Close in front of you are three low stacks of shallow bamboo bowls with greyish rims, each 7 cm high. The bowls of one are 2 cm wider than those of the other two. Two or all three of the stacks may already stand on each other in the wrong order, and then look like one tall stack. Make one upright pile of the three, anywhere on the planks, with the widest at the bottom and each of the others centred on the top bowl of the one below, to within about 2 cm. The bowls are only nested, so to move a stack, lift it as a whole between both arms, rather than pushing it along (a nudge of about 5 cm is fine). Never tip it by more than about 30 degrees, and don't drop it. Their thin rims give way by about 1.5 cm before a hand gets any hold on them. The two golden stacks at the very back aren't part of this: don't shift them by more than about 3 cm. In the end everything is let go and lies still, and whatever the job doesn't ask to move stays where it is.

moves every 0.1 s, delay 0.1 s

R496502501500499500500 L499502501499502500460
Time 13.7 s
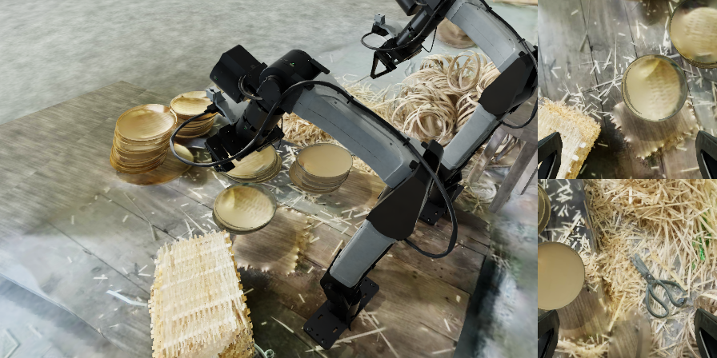C543 R577622492467589532570500572098 L481619396466587534571501570098

R492503502501498500500 L497503502499503500460
R482507504501495501500 L494508505497508500460
R473512504501492501500 L491513509496512499460
R465518503500489501500 L488517512495516499460
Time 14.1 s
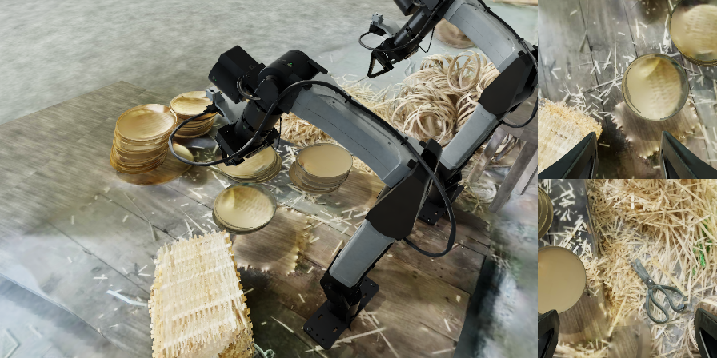C543 R574622493465588533568499573098 L480620396467588533574502568038

R461520501500488501500 L487519513496519499472
R468517499500490501500 L490516511497517499488
R467518495500489502500 L491516511497518499500
R464518493501488502500 L490516512498519499500
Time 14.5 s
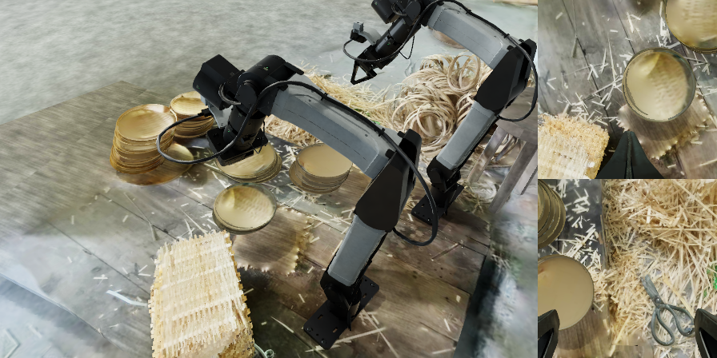C543 R562627495460586531560499580098 L476626399473591533583504556000

R463519491500487502500 L490517512498519498500
R463521488499487501500 L490518512499519498500
R463522486500486502500 L490517512499520499500
R464521485500486502500 L490515511500519499500
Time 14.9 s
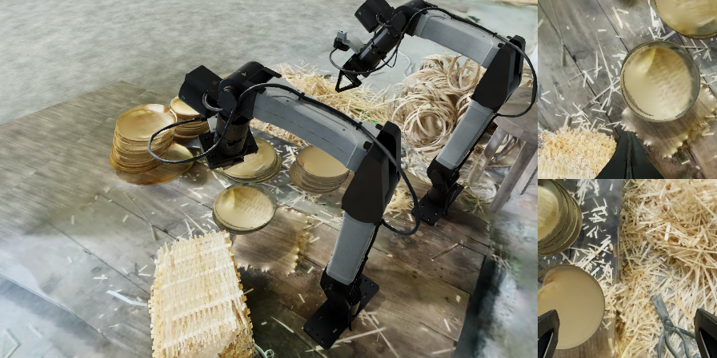C543 R550633494454584528551499586098 L473632402481593533591504541000

R465522482499486501500 L490517511501520498500
R464522480499486502500 L489516512502520498500
R464522479500486502500 L489515512503520499500
R466524476500486502500 L489514512504520500500
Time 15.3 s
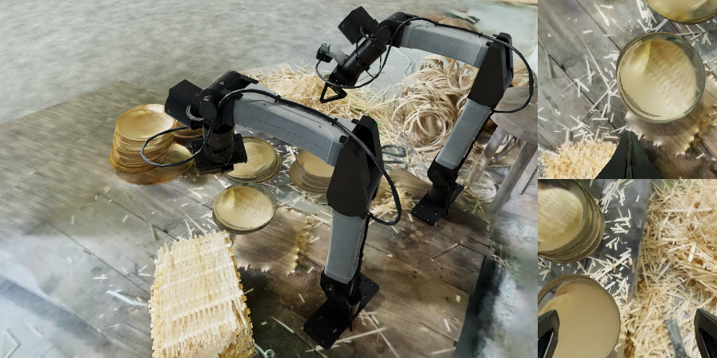C543 R538638489448582523539499592098 L470639404490594533597501525000

R467524474499486501500 L489513512504520500500
R468525473499486501500 L489513512505520499500
R469524471499486502500 L488514512506519499500
R471525468499486502500 L488512512507519500500
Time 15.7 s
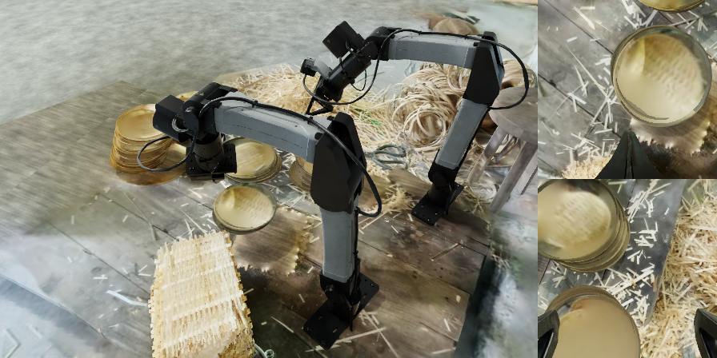C543 R528644484444581518529499596098 L468645405498594533600498510000

R472525467499486501500 L488510512507519501500
R474525466499486501500 L488510512508519501500
R476526464499486501500 L487511511509519500500
R477526463500485502500 L488512511509518500500
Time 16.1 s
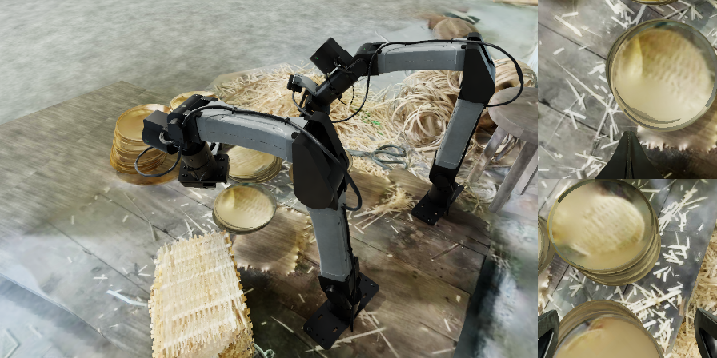C543 R517651475439579511517499599098 L465652407508594534600495493000

R479526462499485502500 L489512511510518500500
R481526460499485501500 L490512511511517500500
R483526459499486501500 L489512510511517500500
R485525458499486501500 L489512509512516500500
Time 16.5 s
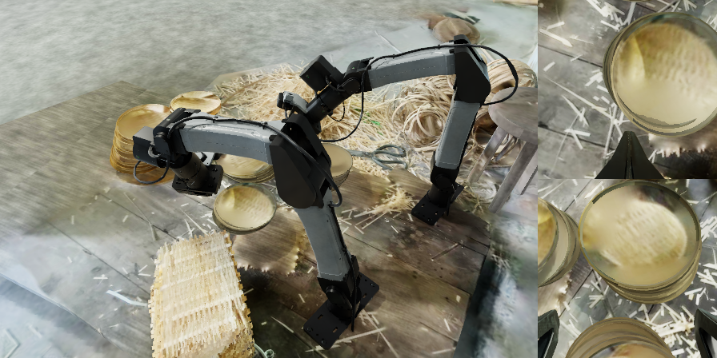C543 R508658463435576502502499600098 L462659408517591537596492475000

R487526458499486501500 L489513509512516500500
R489526458499486501500 L490513509513516499500
R491526456499486501500 L489513510514515500500
R494524458499486501500 L491512509514514499500
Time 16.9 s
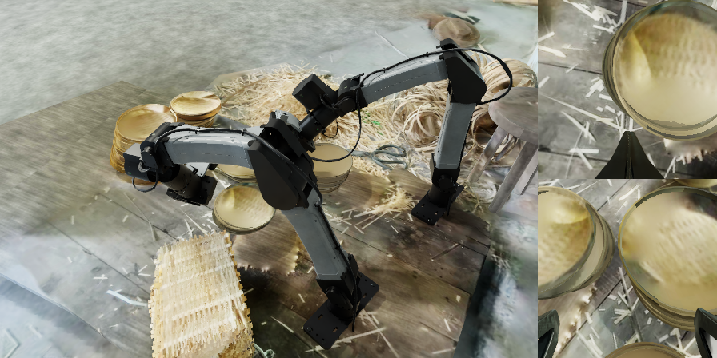C543 R503665450433574493489499599098 L460666409525588541591492460000

R496522462499487501500 L492509508513512500500
R498517472499490500500 L493504508511509501500
R500515476499492500500 L493502507510507501500
R500513478499492500500 L493501507510506500500
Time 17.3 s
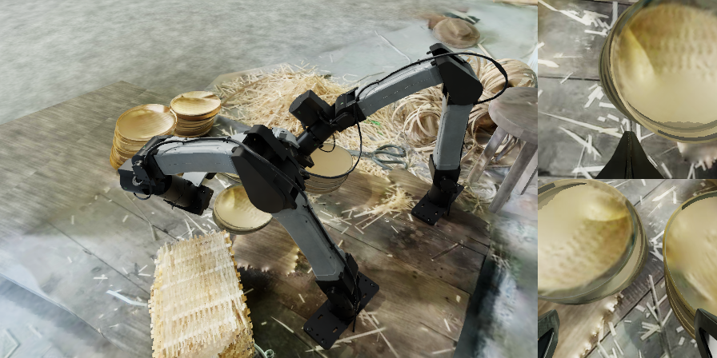C543 R501670441433573487480499598098 L459671410531585543587493451000

R501513478499492500500 L493502506509505500500
R501513480499493500500 L493503505509504500500
R501512482499494500500 L494501505508503500500
R502511485499494499500 L494500505508503500500
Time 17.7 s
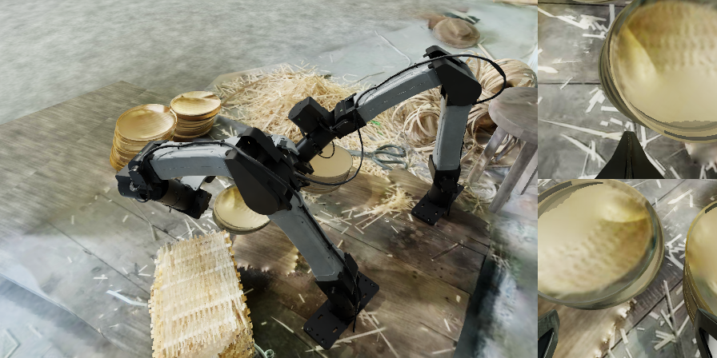C543 R500672436432571483475499597098 L458673410534582546584496446000

R502510485499494499500 L494500506507502500500
R502509485500494500500 L494500506507502500500
R502510484500494500500 L494500505507502499500
R502510487500495499500 L494499505506502500500
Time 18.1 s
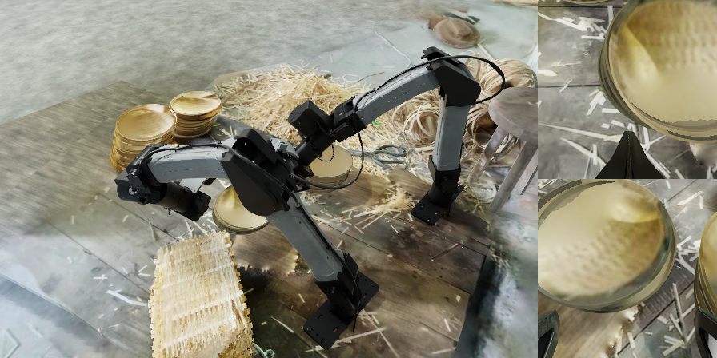C543 R500673433432571481472500596098 L458675410535581547582497443000

R502509490500496499500 L494498504506501500500
R502507492500496499500 L495496505505500500500
R502506493500496500500 L495496505505500500500
R502506493500497500500 L495496505505500500500
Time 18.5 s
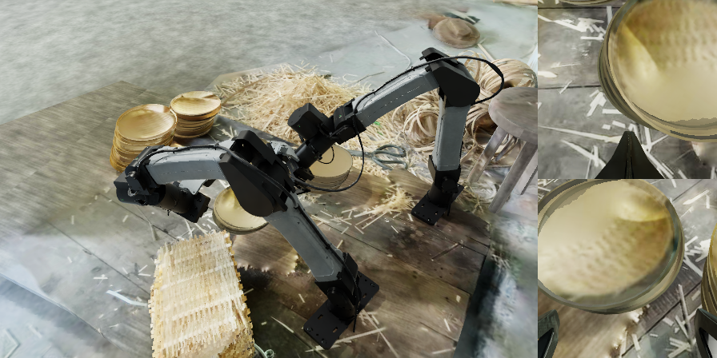C543 R500674432433571480471500596098 L457675410536580547581497442000

R502506493499497499500 L495496504505500500500
R502506493499497499500 L495496504505499500500
R502505493499497499500 L495497504504499499500
R502505493500497499500 L495497504504499499500
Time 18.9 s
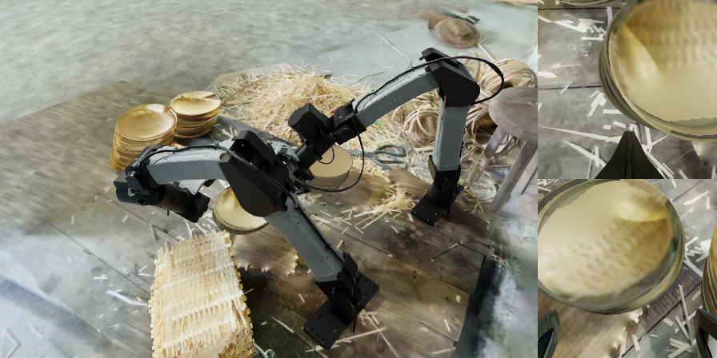C543 R500674432432571480471499596098 L457675410536580547581498442000

R502505493500497499500 L495497504504499500500
R502505493500497499500 L495497504504499500500
R502505493500497499500 L495497504504499499500
R502505493500497499500 L495497504504499499500
R502505495 L495497504504499500500
R502504497 L495497504504499500500
R501503498 L496497504504499499500
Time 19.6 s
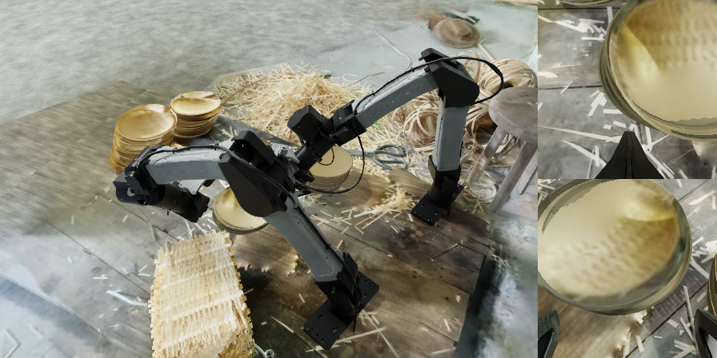C543 R500675430433571479470499595098 L457675410536580547581498442000

R501502499 L496497504504499499500
R501502499 L495497504504499500500
R501501499 L495497504504499500500
R501502499 L496497504504499499500
R501502499 L496497504504499499500
R501502499 L496497504504499500500
R501502499 L495497504504499500500
R501502499 L496497504504499499500
L496497504504499499500
L496497504504499500500
L496497504504499500500
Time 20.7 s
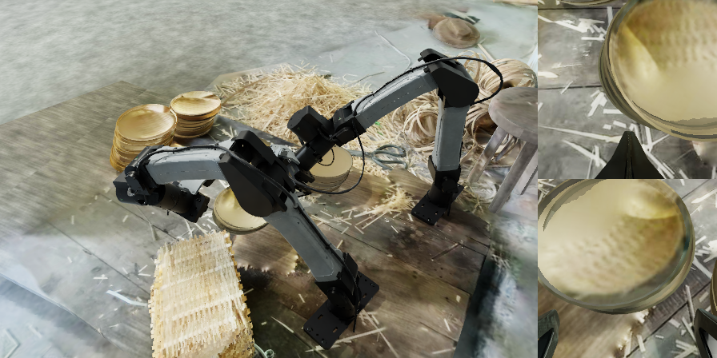C543 R500675430433571478469500595098 L457675410536580547581498442000

L496497504504499499500
L496497504504499499500
R499505499 L498505503504499498507
R497511498 L500514502504499497500
R496522496 L500526501505499497500
R496530496 L501535499505499496500
R495533496 L505536500504500496500
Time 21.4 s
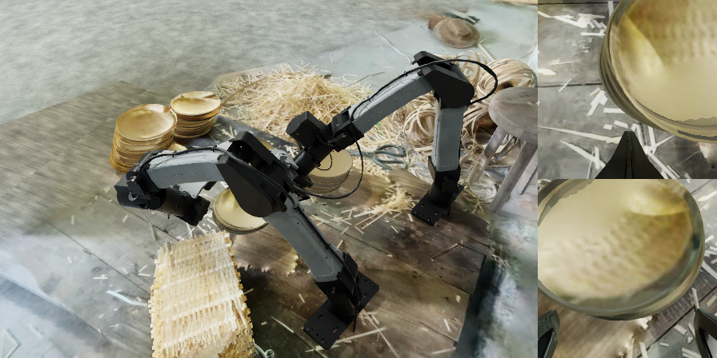C543 R499680429433571478468499595098 L457679410535580548582499442000

R493533497 L510532502504500497500
R484518496499502501500 L513517506505500499500
R477505496499502502500 L516504508505500499500
R478495498499502503500 L511494508505499500500
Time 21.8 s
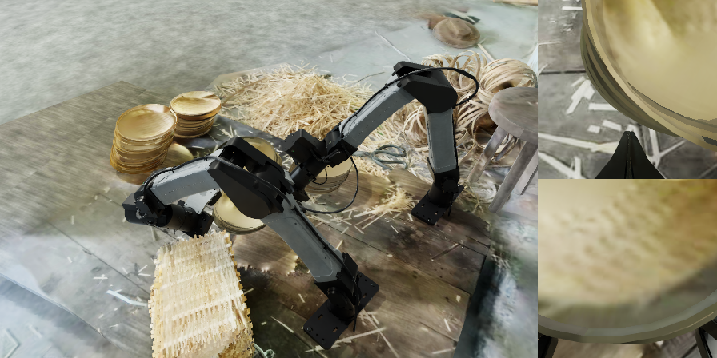C543 R497690427434572476466500594098 L458690409536580549582499442000

R473484498500503506500 L512487512505500500500
R473482497500503506500 L515486515506500500500
R476484498500503505500 L514488515505500499500
R480483499499502505500 L514489514505500497500
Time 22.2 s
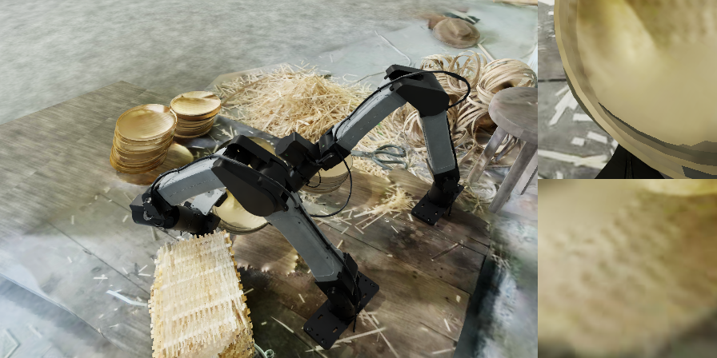C543 R492691425434571476465500594098 L463691410536579549581499442000

R482482499499502506500 L512488514506500497500
R482480497499501506500 L514489515506501496500
R481478495499500507500 L516488517506501496500
R480476494498499508495 L517489518507501495500
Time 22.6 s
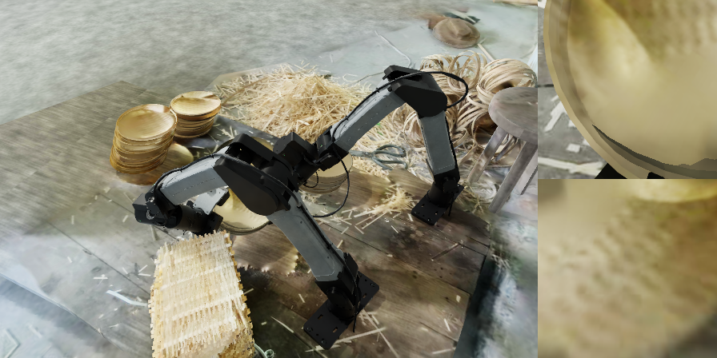C543 R490691425433571477467499595098 L464691410536579549582498442000

R481474492498498508495 L518489519507502494500
R480471490497498509495 L520489520507502494500
R479470490497498509507 L520489520507502494500
R480471490497498509500 L520489520507502494500
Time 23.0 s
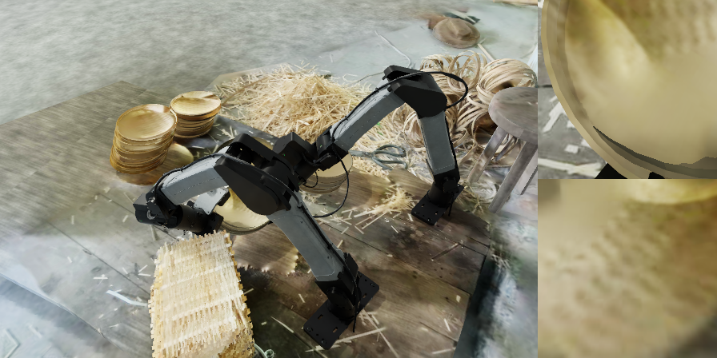C543 R490691426433571478468499595098 L464691410536579549582498443000

R480471490497498509500 L520489520507502493500
R480471490497498509500 L520489520507502493500
R480471490497498509500 L520489520507502494500
R480470490497498509500 L520489520507502494500
R480471490497498509500 L520489520507502493500
R480471490497498509500 L520489520507502493500
R480470490497498509500 L520489520507502494500
R479454490497498511500 L516478522508502495500
R479438490497498513500 L512467524510502497500
R481422491497497513500 L512450525510502497500
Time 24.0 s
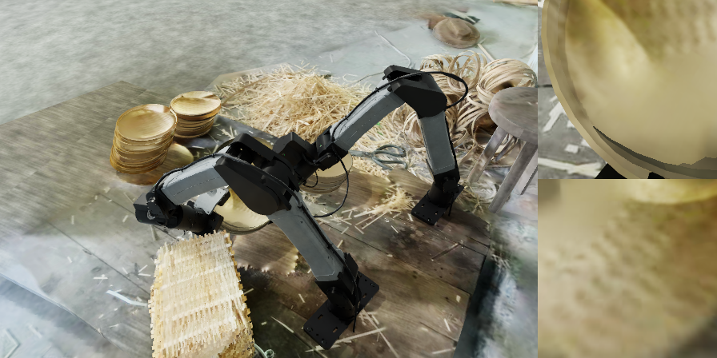C543 R490691426433571478468499595098 L464691410536579550582498443000

R480423491497497514500 L512453525510502498500
R476428491497497516500 L509463525511502499500
R479424491497497515500 L510459525511502498500
R482430490497496514500 L513466524510502496500
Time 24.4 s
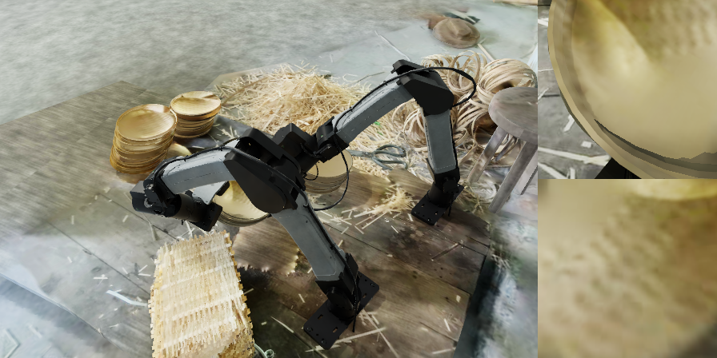C543 R490684426434572479468499595097 L464682411536579550582499442000

R482415501497495515500 L512451535511501497500
R482424500497495515500 L512458534511501497500
R482431498497495516500 L512465532511501497500
R484425501497493515500 L515456535511500496500
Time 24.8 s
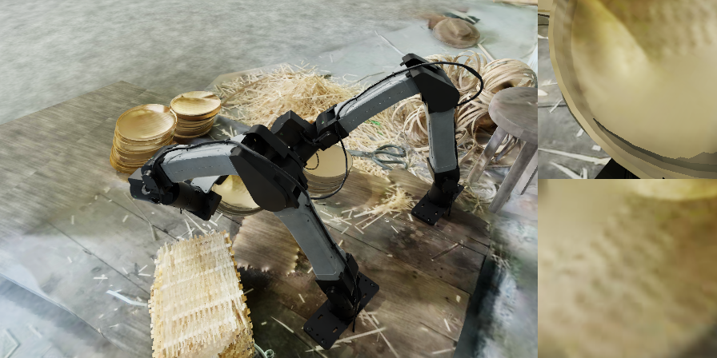C543 R490677429435573480469499595096 L463675413535579550582500442000

R486430499497493513500 L516461532510500495500
R483426510497492514500 L515458544511500495500
R484430516497490513500 L517459551510499493500
R485434517497490513500 L517461552510499492500
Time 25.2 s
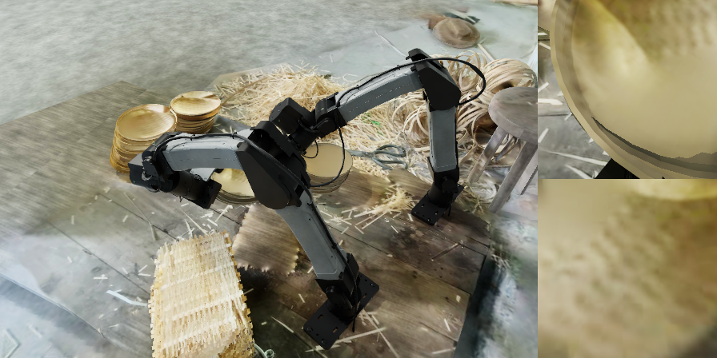C543 R490670433436574478468500595096 L463668418534579551583501444000

R485445520498489513500 L520469557510499490500
R485455522498487512500 L522477559509499488500
R485463524497486510500 L524483562509499487500
R483468524497485511500 L524486564508499488500
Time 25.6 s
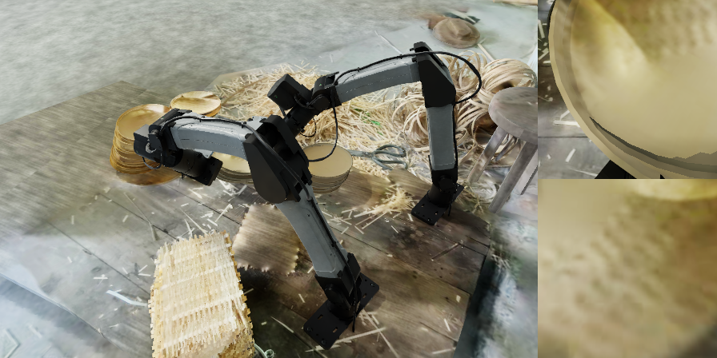C543 R489663446437574476466501594096 L463661430531579553584504446000

R483469524497485512507 L526486565508499488500
R484469522497485512500 L528485564509500488500
R484472522497484512500 L531487564508500488500
R483474518497484512500 L532489562508501488500
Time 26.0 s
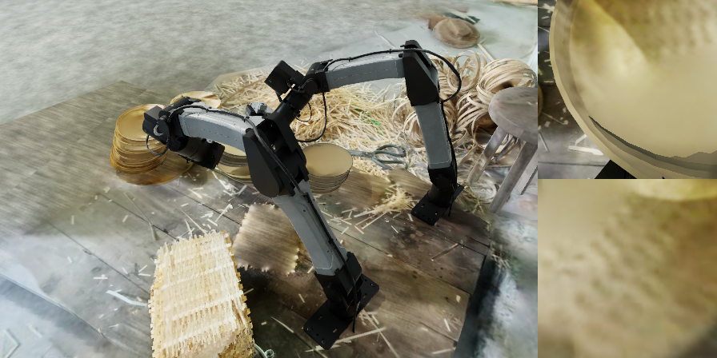C543 R488663461439574473461502592096 L463661443529578556587503450000

R484475512497485512500 L533490558508502488500
R484478505497486512500 L534493551508504488500
R484480498497487512500 L535495545508505488500
R484480493496487512500 L535496542508505488500
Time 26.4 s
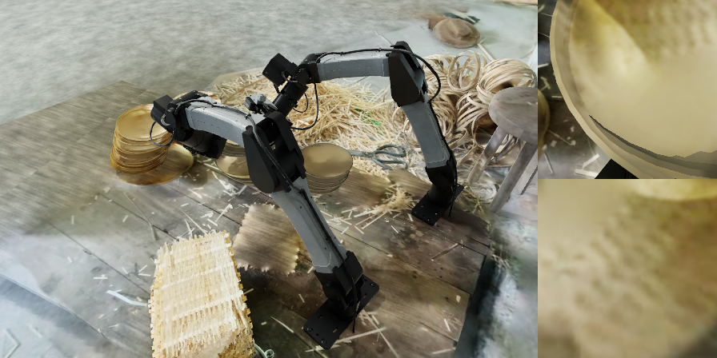C543 R488665472440574469456502590096 L463662454527578557589502455000

R485480490496488512500 L536495539508506489500
R487479484495489511500 L537495534508507489500
R488479480495490510500 L537494530508508489500
R488480477495490510500 L536495527508508489500
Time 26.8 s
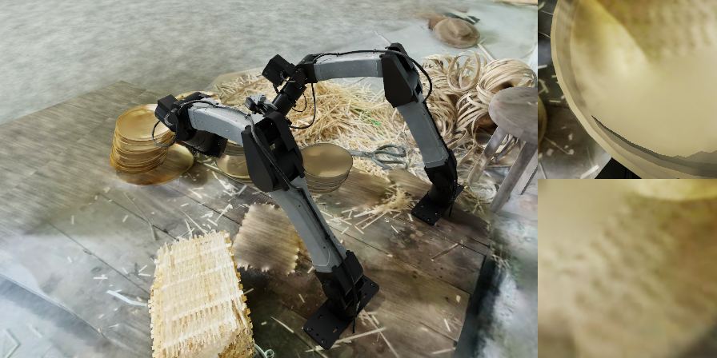C543 R488667476440574468454501589096 L463665457527578556590500457000

R488483476494490509500 L537498526508509489500
R489485476494490509500 L537500526508509489500
R489486475494490508500 L538501525507509488500
R490485474494490508500 L538500525507509488500
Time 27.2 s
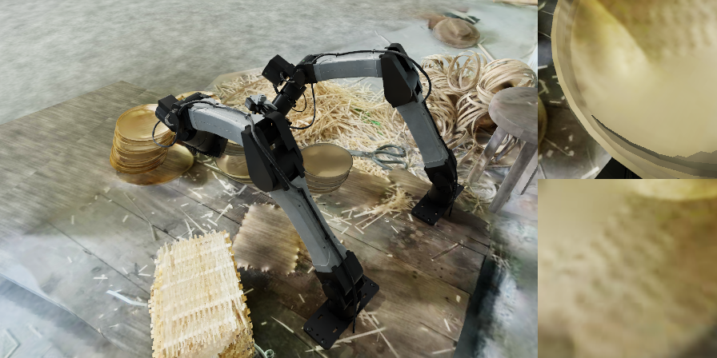C543 R487668477440574469454501589096 L463666458526578557590500457000

R490484474494490508500 L538498525507509489500
R490482474494490509500 L538497524508509489500
R490482474494490509500 L538497524508509489500
R490482474494490509500 L538496524508509489500
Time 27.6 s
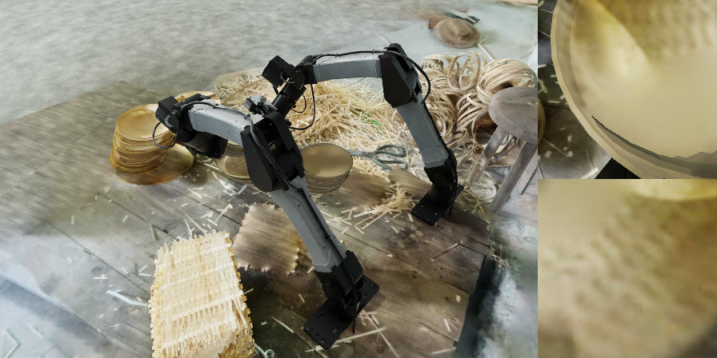C543 R487668477440574469454501589096 L463666458527578557590500457000

R490481474494490509500 L538494524508509489500
R490481474494490509500 L538493524508509489500
R490481474494490509500 L538493524508509489500
R490482474494491509500 L538492524509509490500
R491483473494491509500 L539491524509509490500
R492487473494491509500 L540492524510509491500
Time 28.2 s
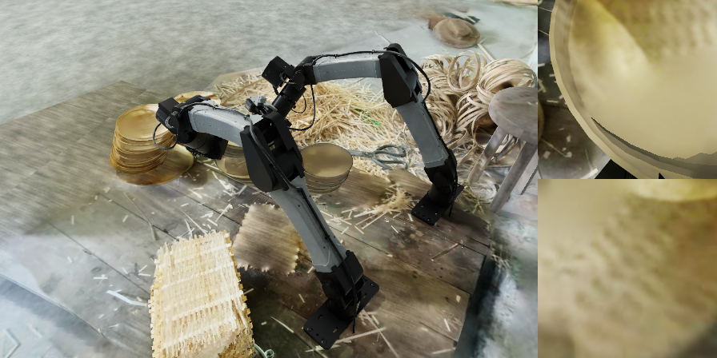C543 R487669477440574469454500589096 L463668458527578556590500457000

R492488473494491509500 L540490524511509492500
R492491473493491508500 L540494523510509491500
R491493473493490508500 L539495523509509491500
R492494473493491507500 L539497522509509490500
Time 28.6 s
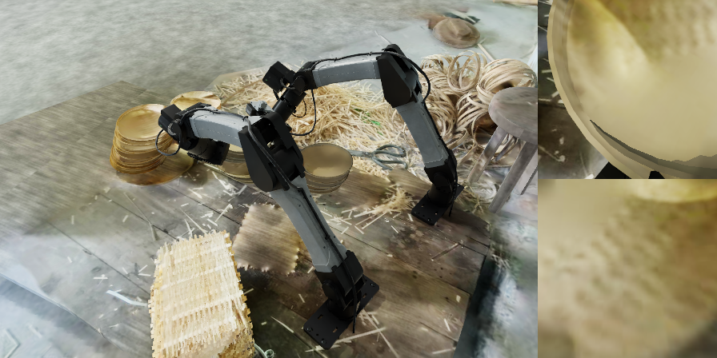C543 R488673477440574469454500589096 L464672458527578557591500458000

R493496472492491506500 L539501521507509489500
R495494476493493505500 L533503518505507490500
R497493481494495504500 L526507514503506492500
R502488490496497503514 L512509509502503495500
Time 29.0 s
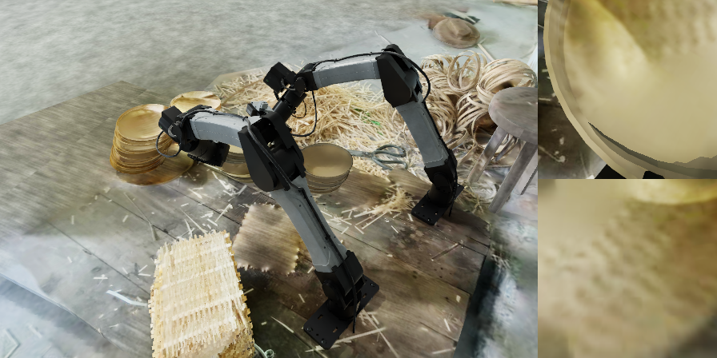C543 R487673478438572469453498588096 L463673458526578557591501458000

R507482498498499503500 L499511503500501498500
R508481499498499503500 L497511503
R515481505499500503500 L491509499500501498500
R521481510499500504500 L485505496
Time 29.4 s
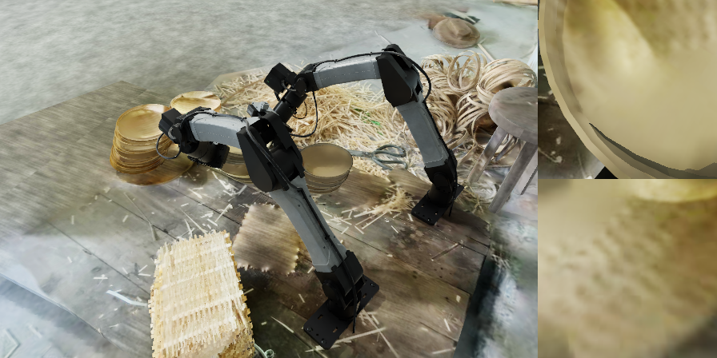C543 R488674477438572468452499588097 L463676458527578556591499458000

R520470513500500505500 L482492497503500500500
R516458519502500506500 L478482496504500501500
R510449516502500506500 L483466500505499501500
R502444512503500507500 L488456505506499501500
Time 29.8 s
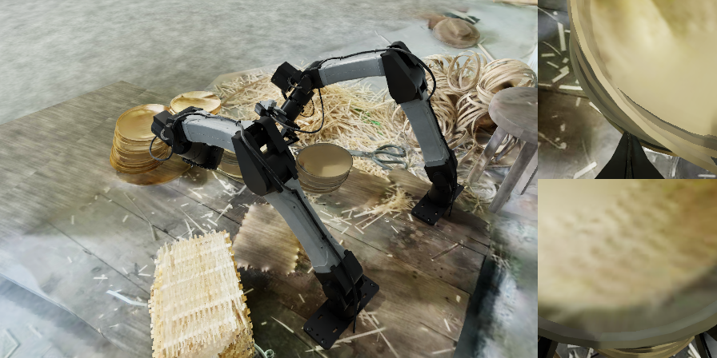C543 R495673478441573465452503587097 L459674455527579555591497459000

R499441509503500507500 L495451506506498500500
R500442507502501505500 L497451505507498499500
R500451507502501506500 L499466504506498498500
R499462508502501506500 L498479504505498498500
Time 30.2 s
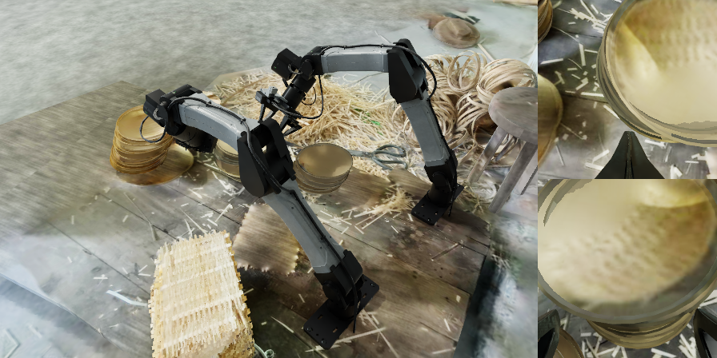C543 R495663479442573464451504587097 L458658455525578557592500460000

R502472506502501504500 L500489503503498497500
R501474507502502504500 L499489502503499497500
R501476507502502504500 L499489502503499497500
R501477507501502504500 L498492503504499498500
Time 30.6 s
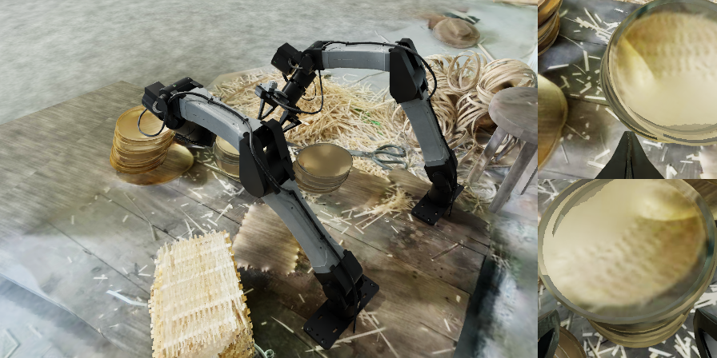C543 R495660479441572464451504587097 L458654455524578558592500461000

R501477507502502504500 L498496503504499498500
R501477507502502504500 L498498503503499497500
R501478507501502504500 L500498502503500496500
R501478507502502504500 L500497502503500497500
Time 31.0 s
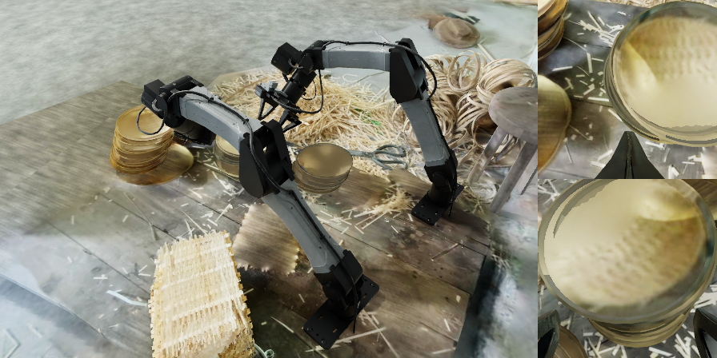C543 R495660479442573464451504587097 L458653456524577559592500462000

R501478507502502504500 L499497502503500498500
R501478507502502504500 L499497503503500498500
R501478507502502504500 L499497502503500498500
R501478507502502504500 L499497502503500498500
R501478507502502504500 L499497502503500498500
R501480507501502504500 L498497502503500498500
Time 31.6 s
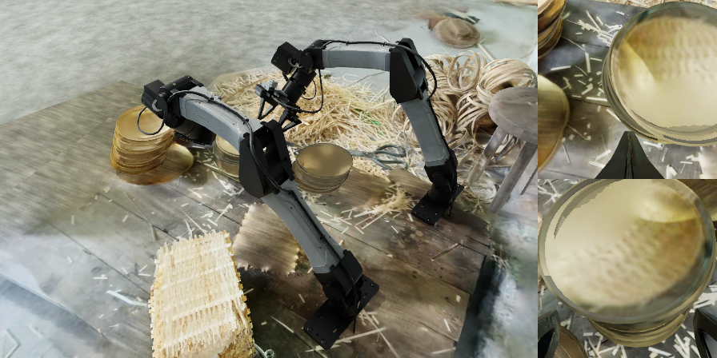C543 R495659479441572464451503587097 L458653455524577559592500462000

R502483505501501503500 L499497502503500498500
R501488503 L499498503503500498500
R501492501 L499498503502500498500
R500494501 L499499502
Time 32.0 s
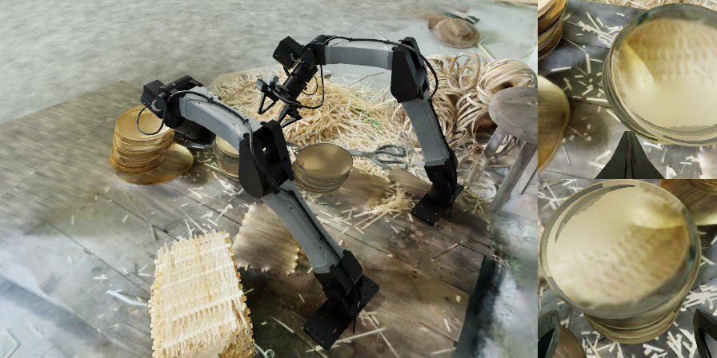C543 R495656480440572465451502587097 L458653455525577559592500462000

R501495501 L499499502
R501495501 L499499502
R501495501 L499499502
R501495501 L499499502
R501495501 L499499502
R501495500 L499499502
R501495501 L499499502
R501495500 L499499502
R501495501 L499499502
R501495500 L499499502
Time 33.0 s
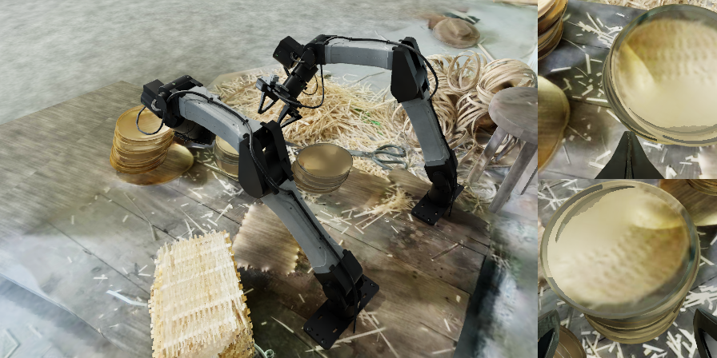C543 R495655480440572465451502587097 L458653456525577559592500462000

R500495500 L499499502
R500495500
R500495500
R500495500
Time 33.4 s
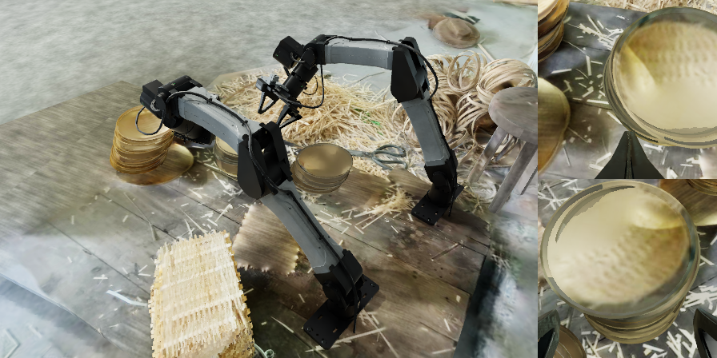C543 R495655480439572465451502587097 L458653456525576560592499462000

R500495500
R501496500
R501497500
R501498501
